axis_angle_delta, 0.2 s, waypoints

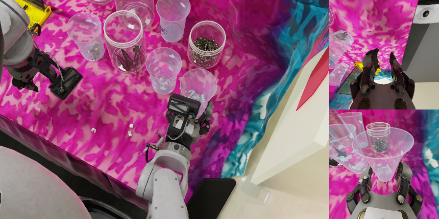R 459 -95 57, 97 14 -22, 14 -99 1, 69. L 300 250 115, 0 0 -100, -100 9 0, 28. Camera 136 -182 946, 28 15 -95, 48 -88 0

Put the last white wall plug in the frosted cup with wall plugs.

right position: -0.3 -0.5 -0.1; rotation: 0.84 -0.26 -0.47 1.1; gripper: 2.9
left position: 0.0 -0.1 0.0; rotation: 0.37 0.77 -0.52 0.2; gripper: 2.9
